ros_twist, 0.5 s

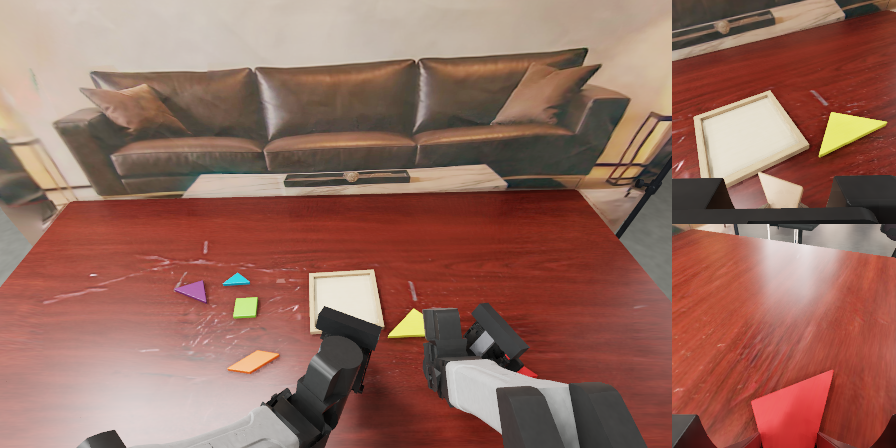R 404 -319 14, 38 -80 -46, -90 -43 -1, 46. L 403 -51 72, 86 -31 -41, -36 -93 -6, 22. Camera 72 -33 702, 73 1 -68, 1 -100 -1

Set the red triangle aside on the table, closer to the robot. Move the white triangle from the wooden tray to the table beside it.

right_twist: {linear: {x: -0.001, y: 0.000, z: -0.001}, angular: {x: 0.00, y: 0.00, z: 0.00}}
right_gripper: {position: 0.036}
left_twist: {linear: {x: -0.004, y: 0.002, z: -0.040}, angular: {x: 0.05, y: 0.06, z: 0.00}}
left_gripper: {position: 0.011}
